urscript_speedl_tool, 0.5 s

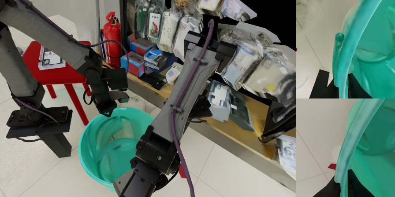R 38 533 137, -5 100 8, -57 -9 81, 6. L -122 535 376, 9 100 -4, 56 -8 -82, 7. Camera 859, 7 75 66, 100 -9 0

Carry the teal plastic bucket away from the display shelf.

speedl(in_tool([0.029, -0.098, -0.007, 0.00, 0.03, -0.11]), a=5) # right
rq_move(255) # right
speedl(in_tool([-0.072, 0.089, 0.010, 0.01, -0.01, -0.02]), a=5) # left
rq_move(255) # left
